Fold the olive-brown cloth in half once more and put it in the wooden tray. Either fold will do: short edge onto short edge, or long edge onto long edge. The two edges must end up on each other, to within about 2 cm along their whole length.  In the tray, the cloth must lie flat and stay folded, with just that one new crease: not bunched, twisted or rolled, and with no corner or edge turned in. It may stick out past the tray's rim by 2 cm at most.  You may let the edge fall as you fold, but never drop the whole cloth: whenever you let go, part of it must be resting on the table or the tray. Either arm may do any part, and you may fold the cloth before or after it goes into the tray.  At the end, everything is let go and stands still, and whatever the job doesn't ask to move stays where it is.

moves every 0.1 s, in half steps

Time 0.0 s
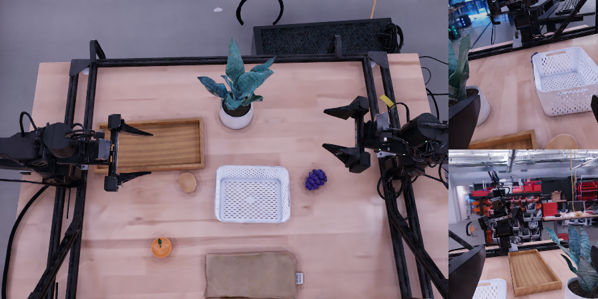C571 R556690331402485514514506599080 L456703320598521502498519402080

L507500475510506505465
L516500449522512510465
L520500435529516514477
L523500432529518514495
L514500458519512509500
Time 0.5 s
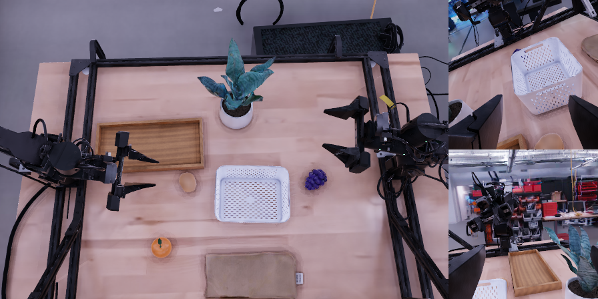C571 R556690331402485514514506599080 L460704307595531495483537409045

L514500456519512509500
L520502442527514513500
L516498456519512509500
L514504456519512509500
L518506442525516513500
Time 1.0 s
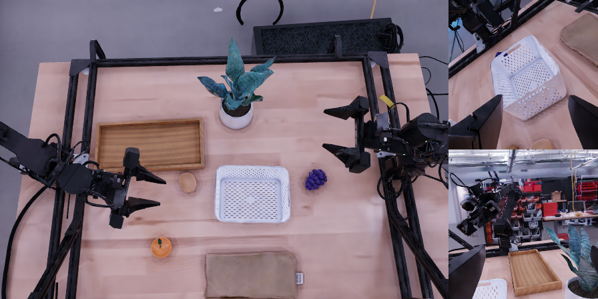C571 R556690331402485514514506599080 L464704295591541491469551420045

L514502456519512509500
L515512460522510510500
L519512444527514513500
L523514430532520515500
L523518432532520515500
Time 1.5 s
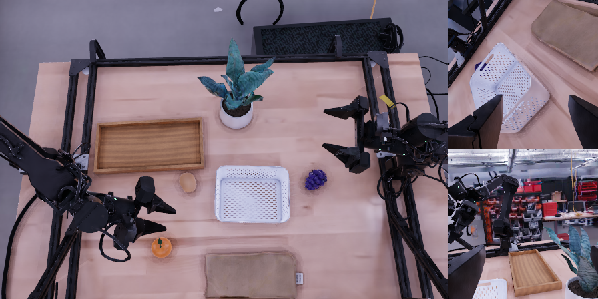C571 R556690331402485514514506599080 L469708281584553490452563439045

L521522433532520515500
L520526435532518515500
L520528435532518515500
L520532435532520515500
L521534437532520515500
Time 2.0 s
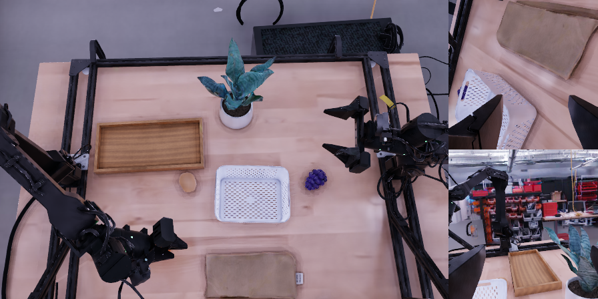C571 R556690331402485514514506599080 L474715265574567493435569467045

L520536442532520515500
L512524465519512509500
L510520470517510507500
L509524468517510509500
L509524468517510509500
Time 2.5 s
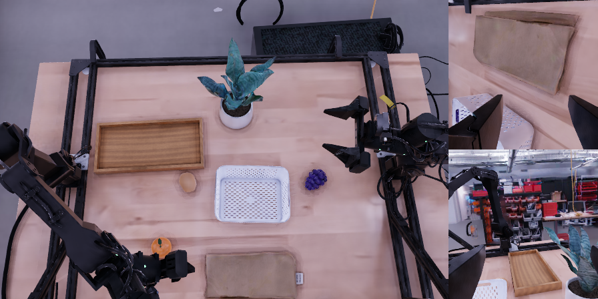C571 R556690331402485514514506599080 L477722255567574498426566488045

L508518477512508507500
L507516481509506503500
L506514484509504503500
L504512486507504504500
L503508491505504503500
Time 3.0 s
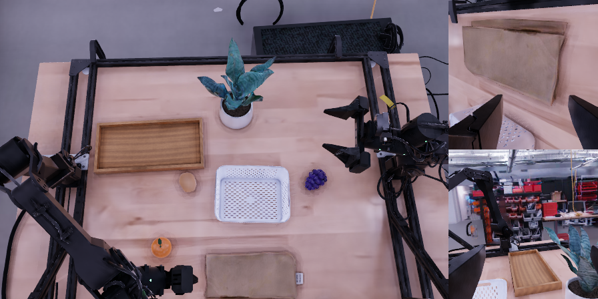C571 R556690331402485514513506599080 L478725251564577501423564497045

L504508493505504503500
L503506491505504503500
L504508493
L502506491504502501500
L502506493505502503500
